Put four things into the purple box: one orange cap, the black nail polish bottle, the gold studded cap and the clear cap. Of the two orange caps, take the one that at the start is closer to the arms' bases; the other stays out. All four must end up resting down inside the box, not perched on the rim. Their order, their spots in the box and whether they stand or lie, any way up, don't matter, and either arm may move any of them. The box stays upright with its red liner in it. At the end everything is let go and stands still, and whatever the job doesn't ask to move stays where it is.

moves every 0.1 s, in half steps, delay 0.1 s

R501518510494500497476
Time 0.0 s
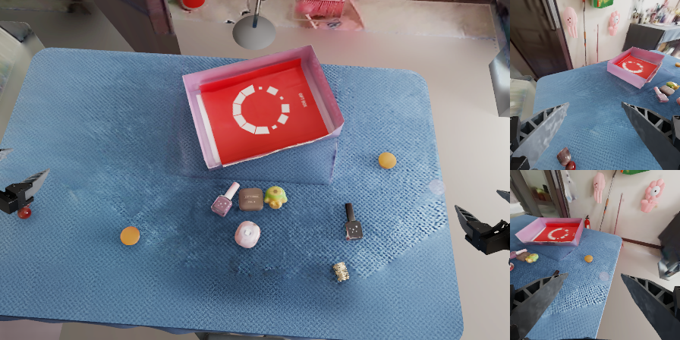C567 R596666305474559576595500533077e607585194 L400663321538556574589500454083e385622197

R502536518488500497476
R501554530473502491487
R503566534461504486500
R496566546457500486500
R495570548453500485500
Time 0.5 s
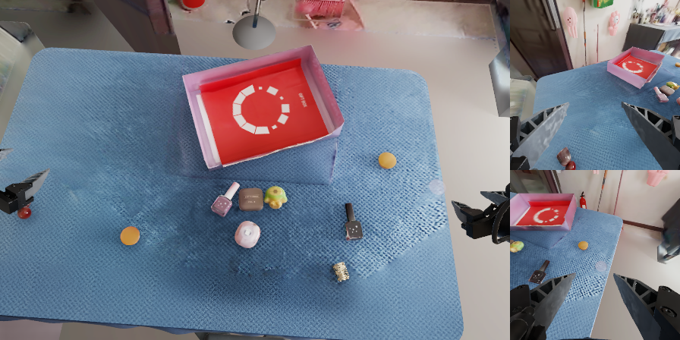C567 R598682312484583553596500529059e610589209 L400663321538556574589500454083e385622197

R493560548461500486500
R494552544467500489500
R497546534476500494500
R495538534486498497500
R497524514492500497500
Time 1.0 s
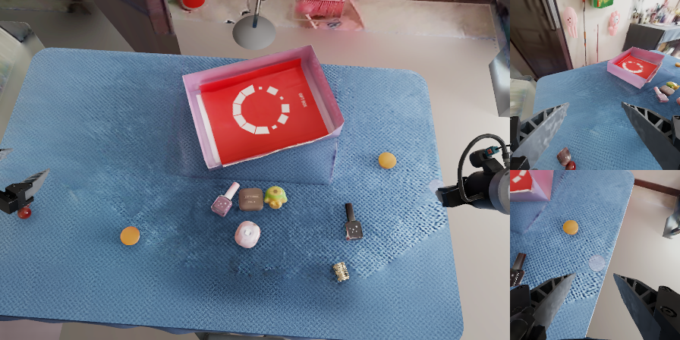C567 R598693320490594534596500528059e610594228 L400663321538556574589500454083e385622197

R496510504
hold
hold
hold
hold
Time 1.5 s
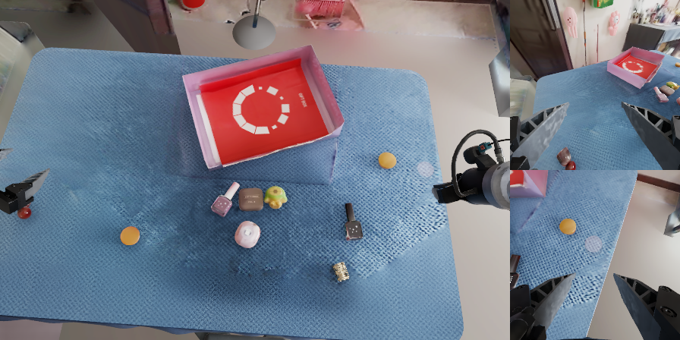C567 R598694321491594533596500528059e610595232 L400663321538556574589500454083e385622197

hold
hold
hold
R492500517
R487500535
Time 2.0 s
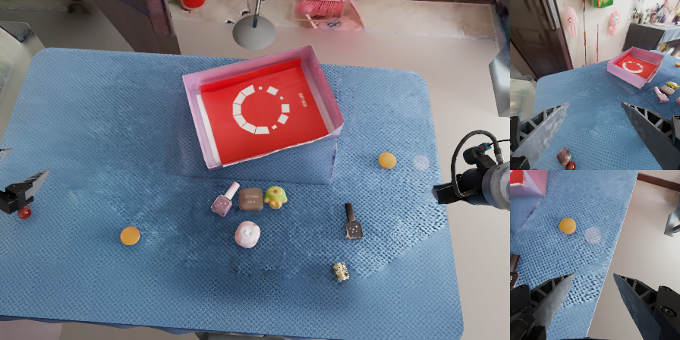C567 R597694321491594532596500528059e609595234 L400663321538556574589500454083e385622197

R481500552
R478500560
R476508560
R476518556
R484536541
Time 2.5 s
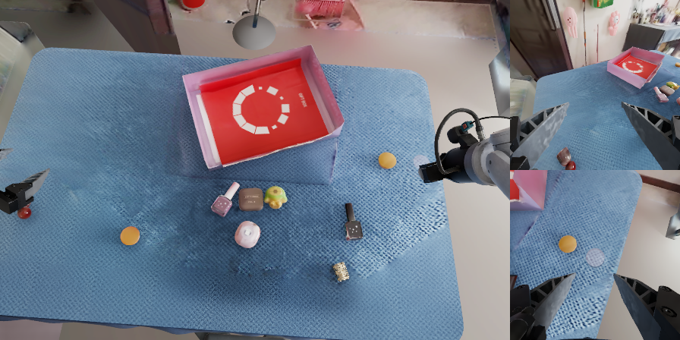C567 R592697334491594532596500528059e606598244 L400663321538556574589500454083e385622197

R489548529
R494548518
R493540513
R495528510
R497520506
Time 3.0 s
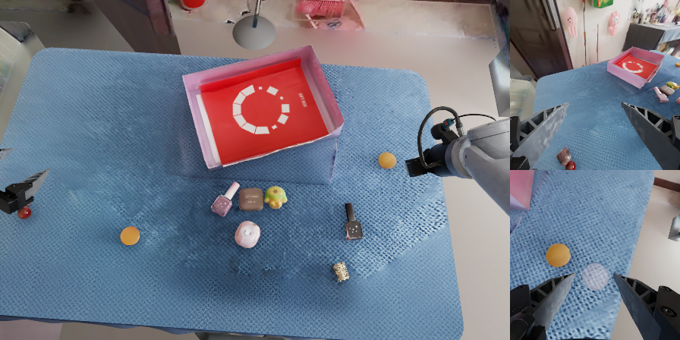C567 R590707339491594533596500528059e602603252 L400663321538556574589500454083e385622197

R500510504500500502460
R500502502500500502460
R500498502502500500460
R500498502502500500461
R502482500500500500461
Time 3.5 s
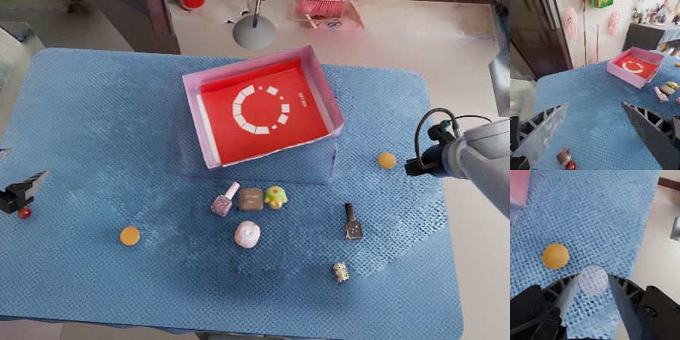C567 R590708339490594533596500528040e601603253 L400663321538556574589500454083e385622197

R502466500500500500461
R495438508
R489422511
R478432518
R470454519
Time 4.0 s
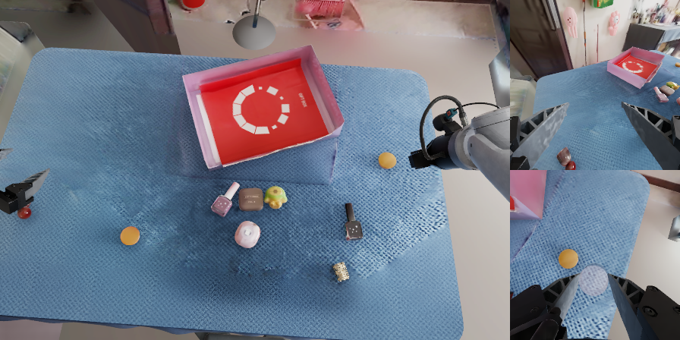C567 R588695340491594532596500528040e603600251 L400663321538556574589500454083e385622197

R479478512
R491490505
hold
hold
hold
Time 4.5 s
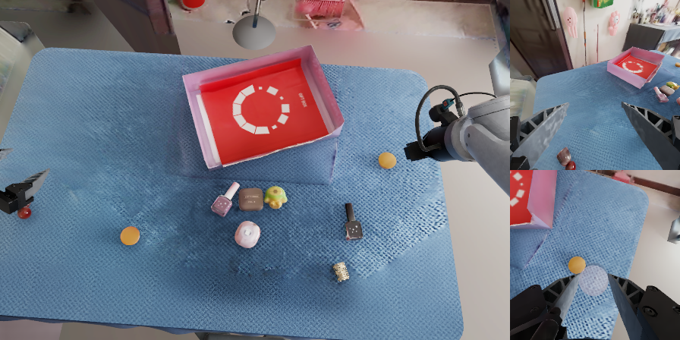C567 R585692341490594533596500528040e603598252 L400663321538556574589500454083e385622197

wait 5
R481488510
R460478518
R422466533502500500490
R402464541502502500490
R381468549502500502490
R372476552500502502490e451494572
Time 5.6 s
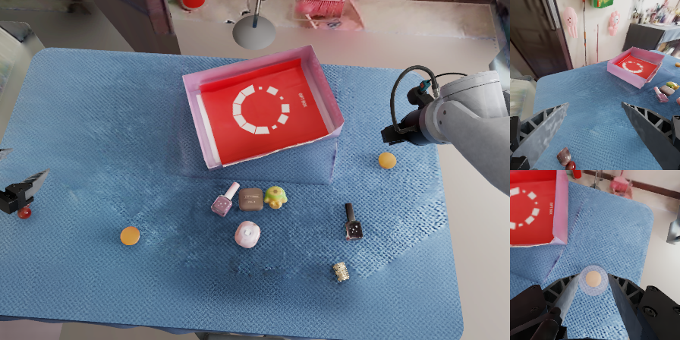C567 R568685349492594533597499524040e598599259 L400663321538556574589500454083e385622197

R366488553e436492580
R370492558502500498490
R372504554502502500490
R371514550502502500490
R392538540500502500490
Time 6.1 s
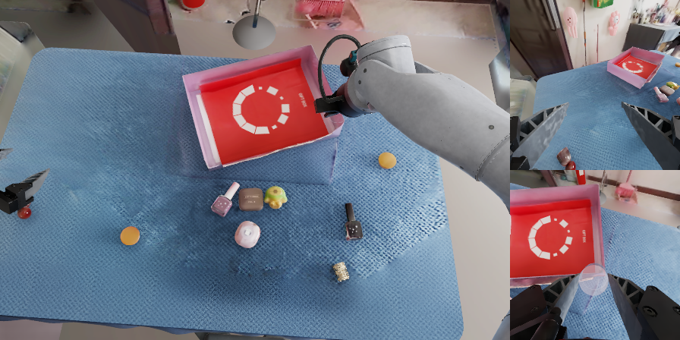C567 R537684362493594534598499520040e581600275 L400663321538556574589500454083e385622197

R406554533e409520549
R444570519e429522531
R471572509
R490566501
R494558497
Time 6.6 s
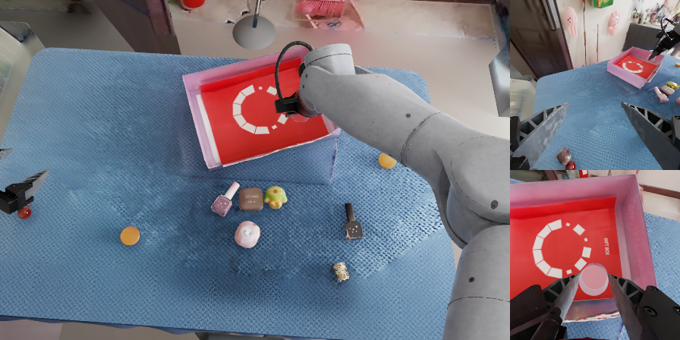C567 R525699367493594534598500521040e566606283 L400663321538556574589500454083e385622197

R498540498
R498528498
R498514500500502500520
R498506500500502500520
R500502500500500500516
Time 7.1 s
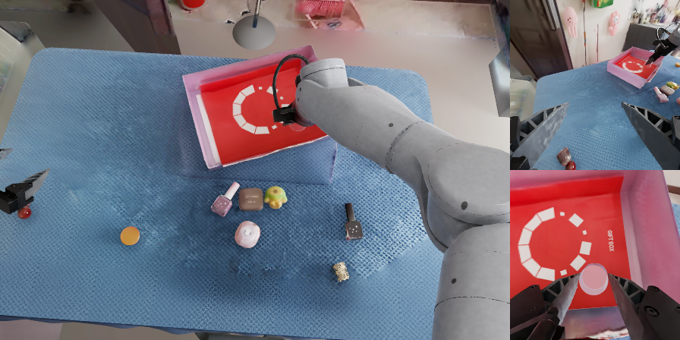C567 R524705367493594533598500520058e563610283 L400663321538556574589500454083e385622197

hold
hold
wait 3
R500488500
R500474500
R502450496
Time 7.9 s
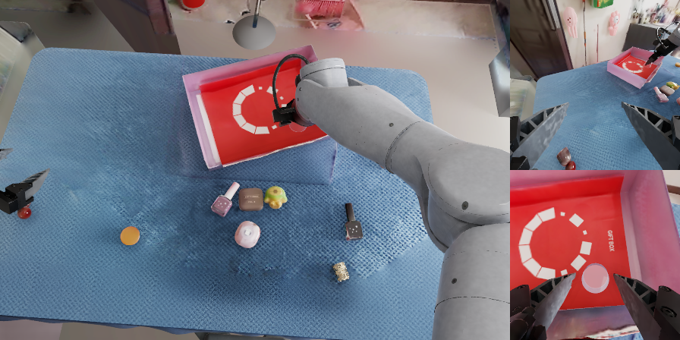C567 R524703367493594533598500520058e565608283 L400663321538556574589500454083e385622197

R505432492
R517426466500502500492
R530428437498502500492
R543452408494504499495
R551470392492506499500e588462444
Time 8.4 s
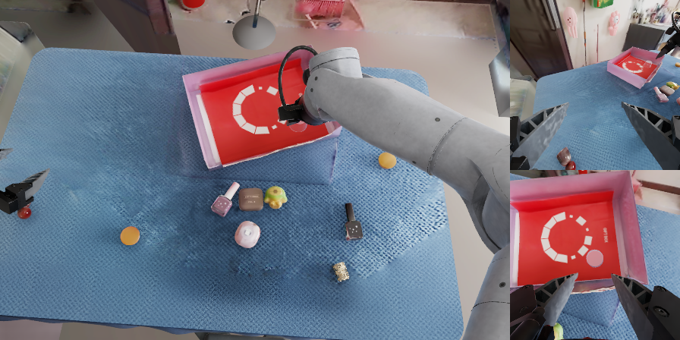C567 R529688354494595531598500518051e579601277 L400663321538556574589500454083e385622197

R552488382490506499500e580470437
R556492383492506497500
R554496381492506499500
R552498378490506499500
R552502382490506499500
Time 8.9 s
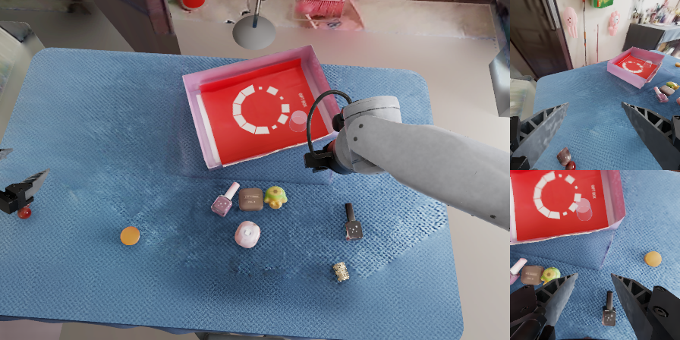C567 R541687324497597523599500513051e597596261 L400663321538556574589500454083e385622197

R549506386490506499500
R544516402492504499500
R536524419494504499500
R523532446
R513536469
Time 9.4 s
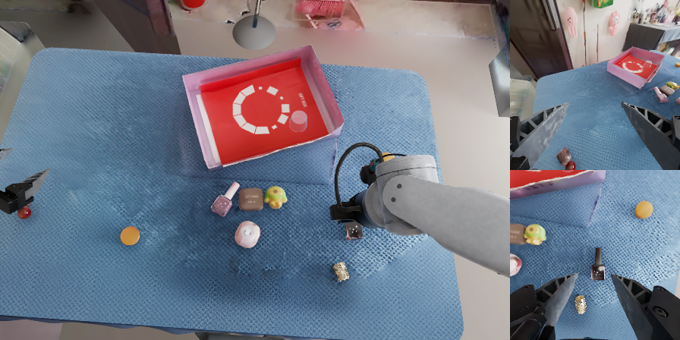C567 R550692302498598518599500510051e606595246 L400663321538556574589500454083e385622197

R505522486
R503508494
hold
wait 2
R500518502
R500536502500504500500
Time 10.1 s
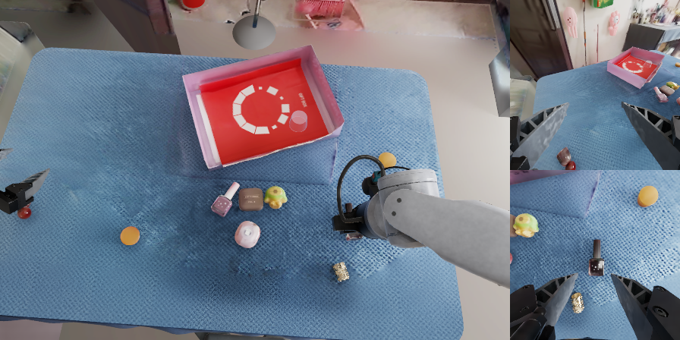C567 R551695301498598518600500510051e606597245 L400663321538556574589500454083e385622197

R500546500
R498550502498502500500
R498544502
R498538502
R500526502
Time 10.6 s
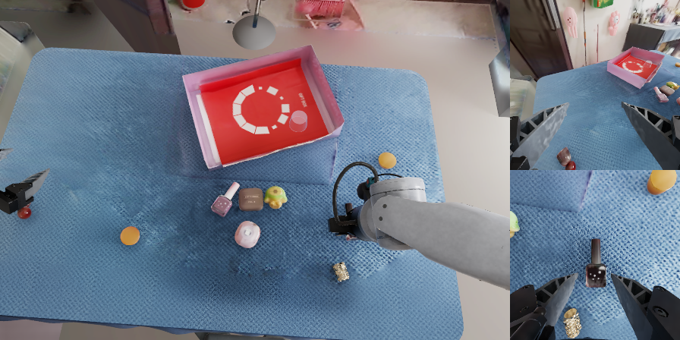C567 R551706302499598517600500507051e604600249 L400663321538556574589500454083e385622197

R500518500
R498508500500500500460
R498502500500500500460
R500500500500500500465
R500500500500500500467
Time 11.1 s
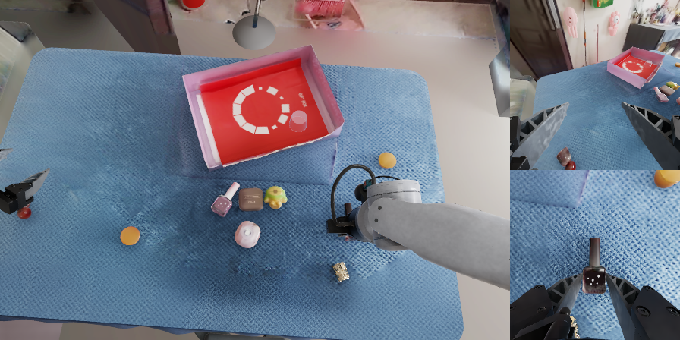C567 R551708303499598517600500507034e603601250 L400663321538556574589500454083e385622197

R500484500500500500467
R500468500500500500467
R495440508
R491422513
R483434527
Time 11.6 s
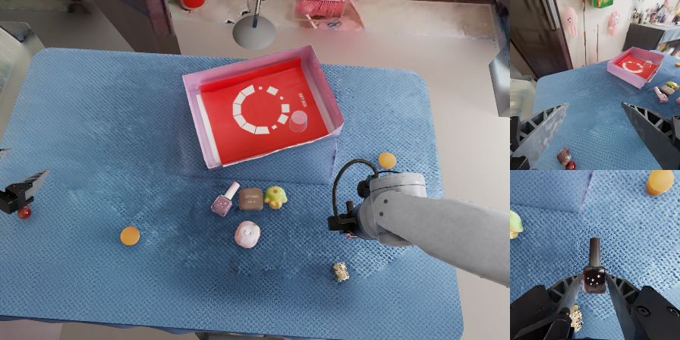C567 R550699303499599516600500507034e604598249 L400663321538556574589500454083e385622197

R481456534
R486478523
R495492510
hold
hold
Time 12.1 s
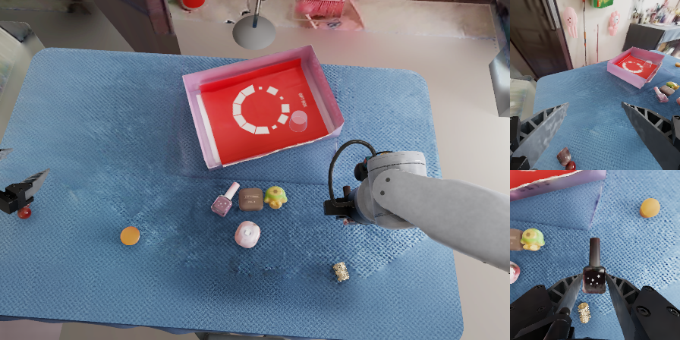C567 R547693307498598517600500507034e602596252 L400663321538556574589500454083e385622197

R488488519
R474476536
R451464568502502500490
R437460586502504500490
R422464605504504500490
R415474610504506498490
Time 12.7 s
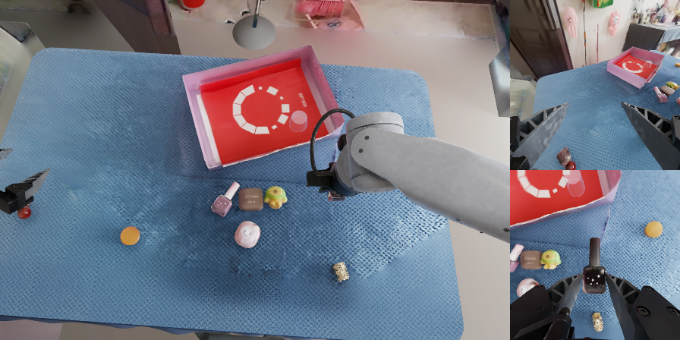C567 R536686323499599516600500503034e592596265 L400663321538556574589500454083e385622197

R413484612502506498490
R409492612502506500490
R411502610502506500490
R412512604500506500490
R421532585
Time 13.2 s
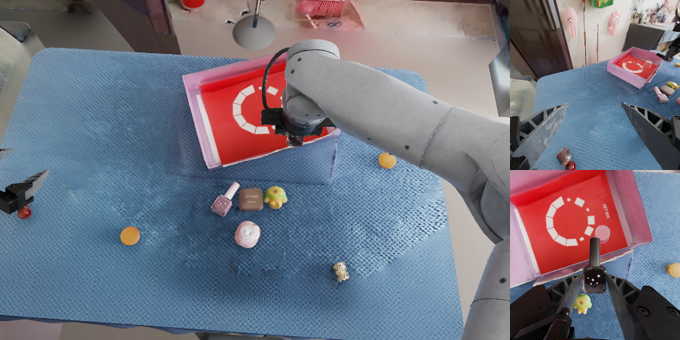C567 R516685351501598517600500495034e568599283 L400663321538556574589500454083e385622197

R433550570500504500490
R458566540
R474574518
R490568501
R494556495
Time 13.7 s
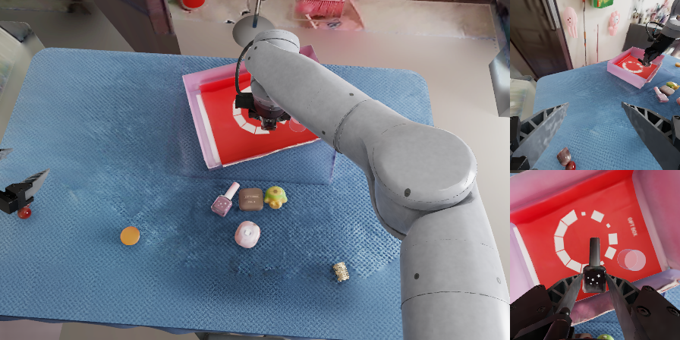C567 R507700362501598518600500493034e545608288 L400663321538556574589500454083e385622197

R496540496
R498528498
R498514498500500500518
R498504498500500500518
R500500500500500500515
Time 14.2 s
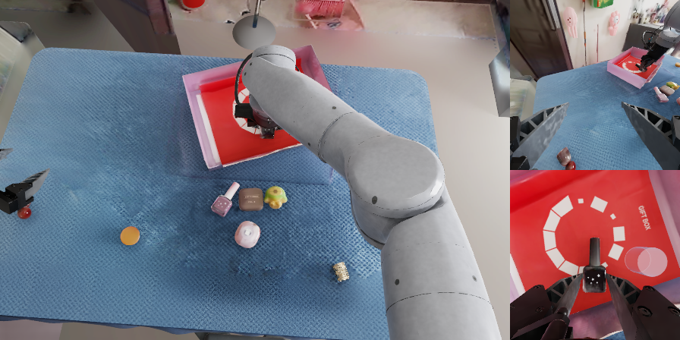C567 R506706362501598518600500493049e541612287 L400663321538556574589500454083e385622197

hold
hold
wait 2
R500486500
R500472500
R502444498
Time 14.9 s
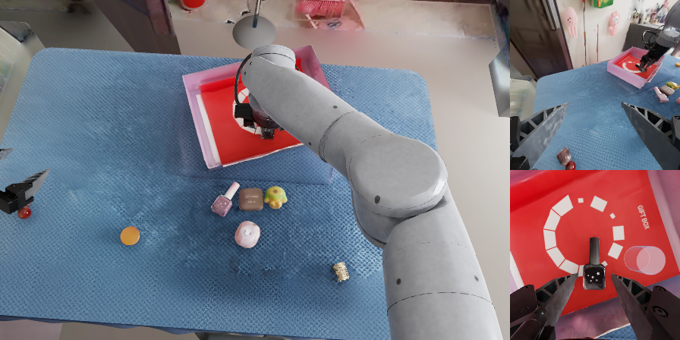C567 R506704361502599517600499494051e545609287 L400663321538556574589500454083e385622197

R505426492
R522422462502496502490
R535426429502492502490
R554452403500488500494
R559474389500484500500
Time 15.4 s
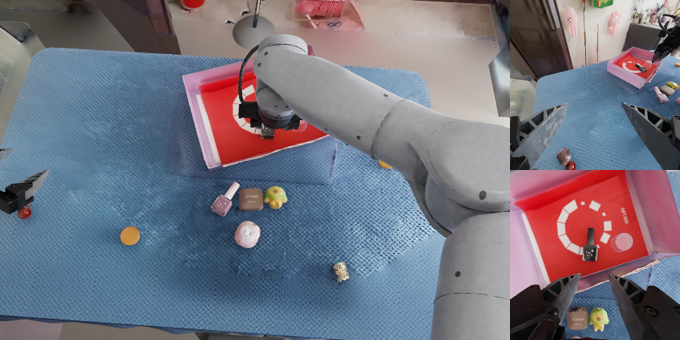C567 R511688347500598518600500499041e565601283 L400663321538556574589500454083e385622197

R564492378500484500500
R564498378500484500500
R562500375500484500500
R560498375500486502500
R558498375498486502500
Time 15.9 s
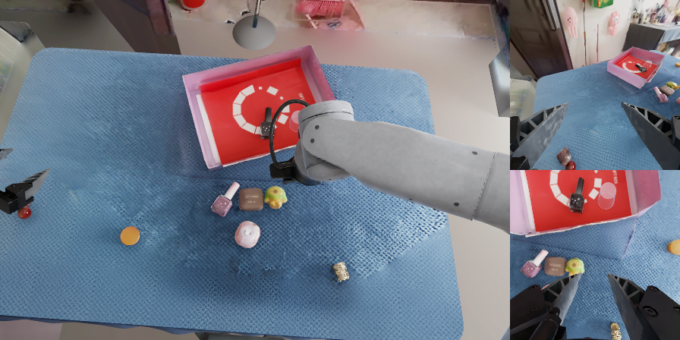C567 R528687313498598518599499517041e593596264 L400663321538556574589500454083e385622197

R558498375498486502500
R556502377498484502500
R556506377498486500500
R547516392498492500500
R539524405498494502500
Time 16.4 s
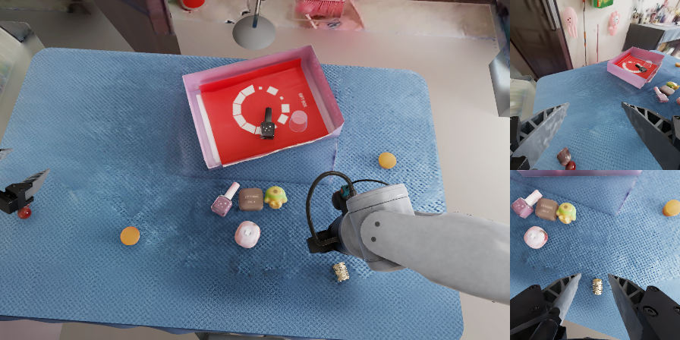C567 R540688287496598518596499529041e606595245 L400663321538556574589500454083e385622197

R526532436
R516538461
R504524484
R503510492
hold
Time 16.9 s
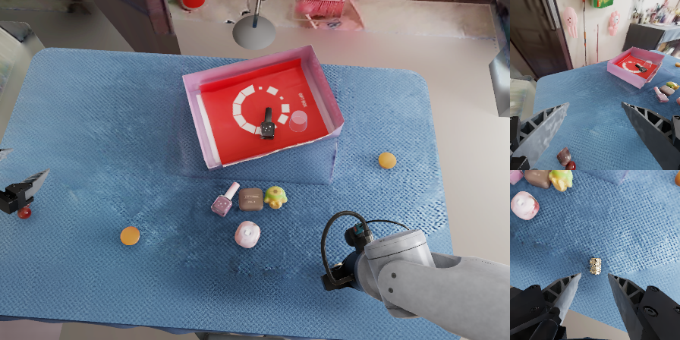C567 R543694279495598517595500530041e609596236 L400663321538556574589500454083e385622197

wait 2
R498518502500502500500
R498536502500504500500
R496546500498504502500
R496550502498506502500
R496544504
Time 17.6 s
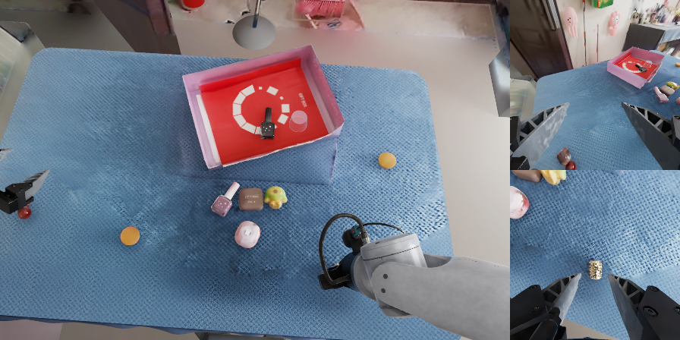C567 R543702280495598517597500526041e608598239 L400663321538556574589500454083e385622197

R494538501
R496526502
R498518500
R498508500500498500460
R498502500500498500460
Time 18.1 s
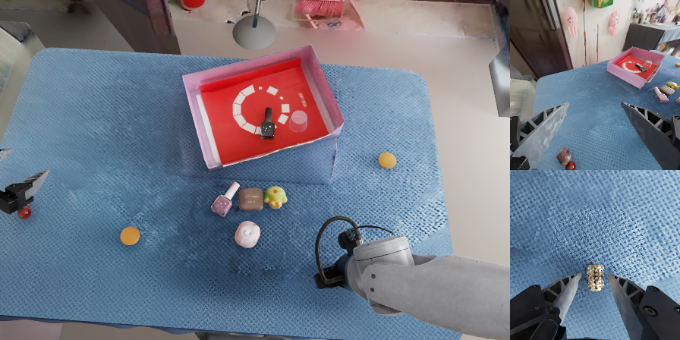C567 R543708280495598517596500526026e606601243 L400663321538556574589500454083e385622197

R498500500500500500475
R498500500500500500477
R498484500500500500477
R500468500500500500477
R495440510
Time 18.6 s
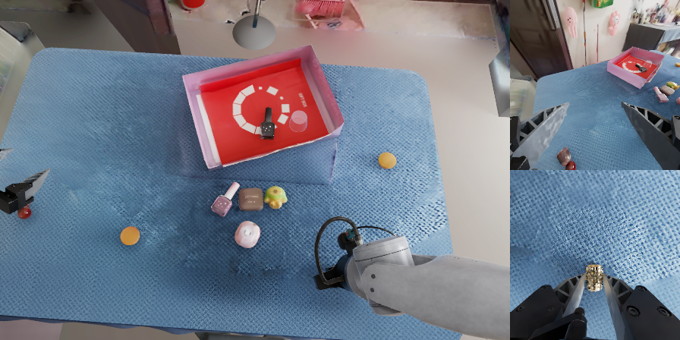C567 R542706280495599516596500527024e606600243 L400663321538556574589500454083e385622197

R492422515
R483436529
R480458536
R486478523
R495492512
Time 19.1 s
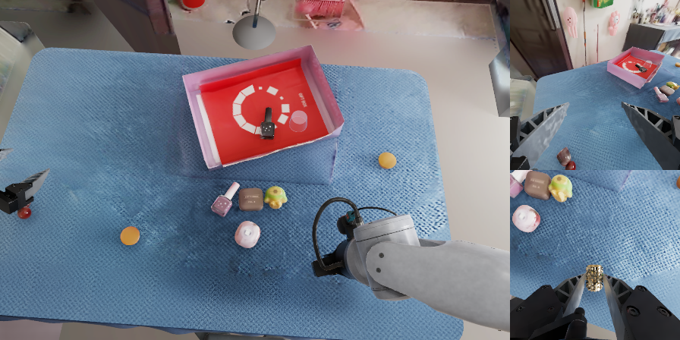C567 R539693284495598517597501526024e607597242 L400663321538556574589500454083e385622197

hold
hold
R488488517
R477478534
R458468560
R446464577
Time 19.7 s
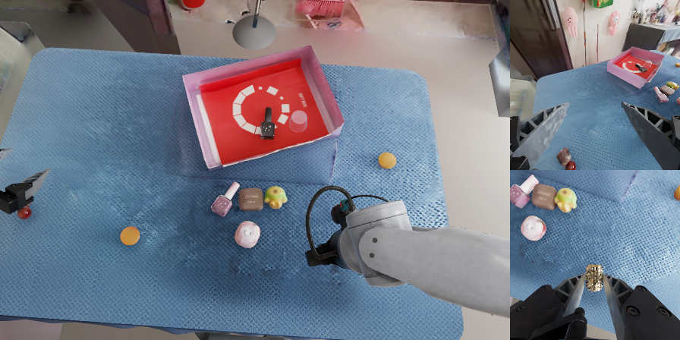C567 R535690290495599515597501525024e603596250 L400663321538556574589500454083e385622197

R432466596502500500490
R426470603
R421480607504500498490
R422490605
R420496603502502500490
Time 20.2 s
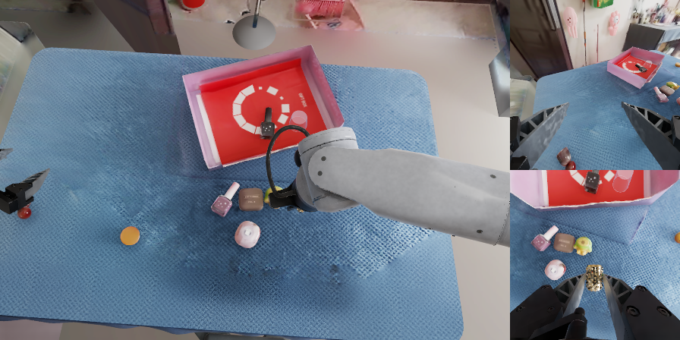C567 R518685315496599516597500523024e587596271 L400663321538556574589500454083e385622197

R418496603
R416498602502502500490
R416500600
R421512593
R423522589500502500490
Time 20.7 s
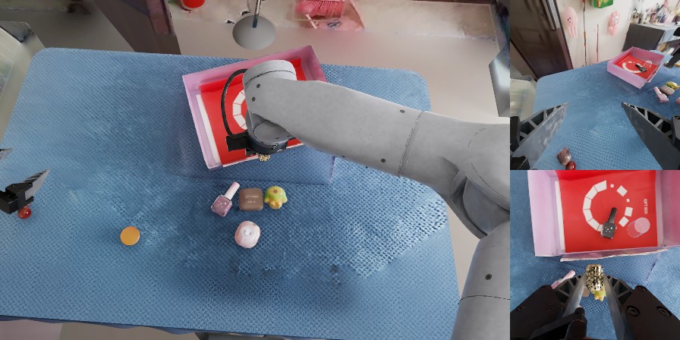C567 R499685341496598517598500521024e564599285 L400663321538556574589500454083e385622197

R437542568
R447556551
R470566523
R485566507
R494558497
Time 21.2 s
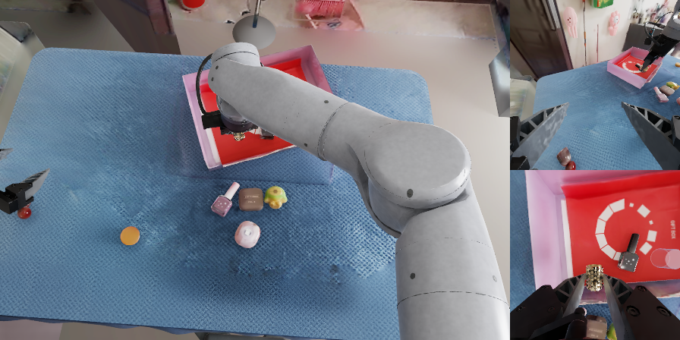C567 R490698353497598518598500520024e543606288 L400663321538556574589500454083e385622197

R496550496
R496534496
R498524496e486502501
R498512498500500500519e490494501
R502500504500500500519
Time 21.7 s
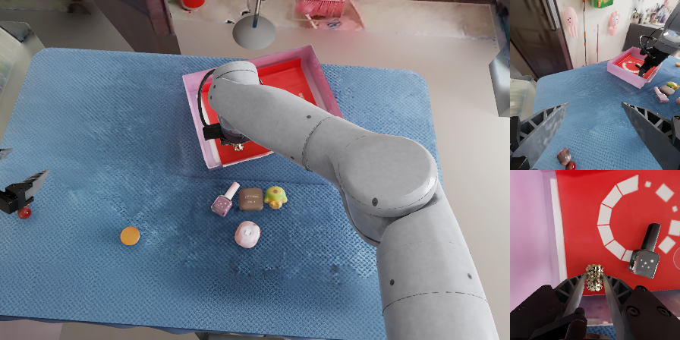C567 R489706352497599517598500520026e539610287 L400663321538556574589500454083e385622197

R500496504500500500515
hold
hold
hold
hold
R500486500 L511508489498502502473
